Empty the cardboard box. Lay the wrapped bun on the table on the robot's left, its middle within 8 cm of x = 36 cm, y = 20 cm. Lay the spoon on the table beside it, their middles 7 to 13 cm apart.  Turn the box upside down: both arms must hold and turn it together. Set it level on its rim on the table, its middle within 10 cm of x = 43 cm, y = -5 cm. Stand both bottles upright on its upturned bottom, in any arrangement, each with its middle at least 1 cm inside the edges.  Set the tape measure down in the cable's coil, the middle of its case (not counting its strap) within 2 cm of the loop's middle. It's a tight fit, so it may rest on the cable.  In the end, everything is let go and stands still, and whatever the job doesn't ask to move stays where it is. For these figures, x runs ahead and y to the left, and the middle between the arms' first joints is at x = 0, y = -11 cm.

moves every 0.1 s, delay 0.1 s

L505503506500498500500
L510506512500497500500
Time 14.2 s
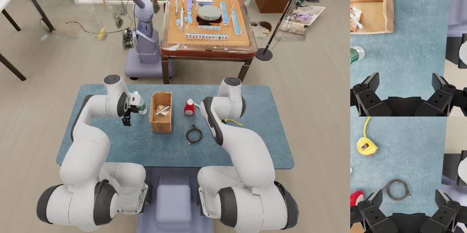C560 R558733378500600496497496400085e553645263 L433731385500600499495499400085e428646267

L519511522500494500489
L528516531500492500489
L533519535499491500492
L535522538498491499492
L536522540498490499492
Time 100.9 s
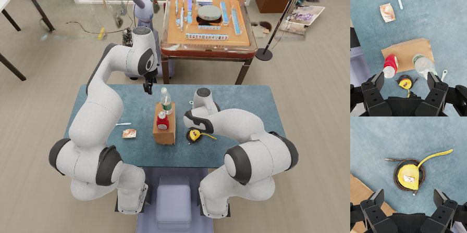C560 R531764392499600501568501427080e562637296 L467692408502600499527500596070e430637295

R499501502
hold
hold
hold
hold
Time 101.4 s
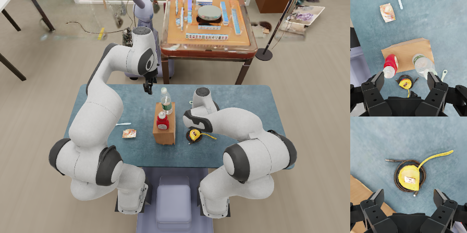C560 R531764392500600500568500427080e561637297 L467692408502600499527500596070e430637295

hold
hold
hold
hold
hold
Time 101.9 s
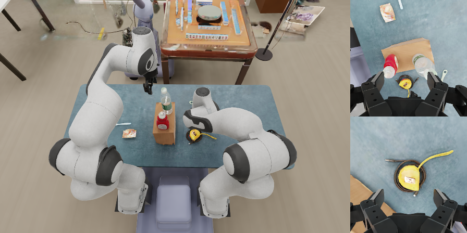C560 R531764392500600500568500427080e561637297 L467692408502600499527500596070e430637295

hold
hold
hold
hold
hold
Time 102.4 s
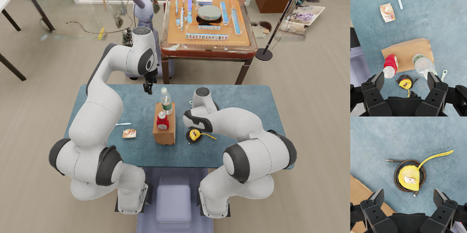C560 R531764392500600500568500427080e561637297 L467692408502600499527500596070e430637295

hold
hold
hold
hold
hold
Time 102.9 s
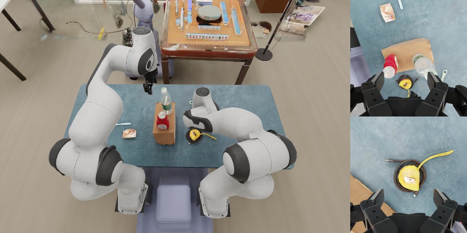C560 R531764392500600500568500427080e561637297 L467692408502600499527500596070e430637295

done
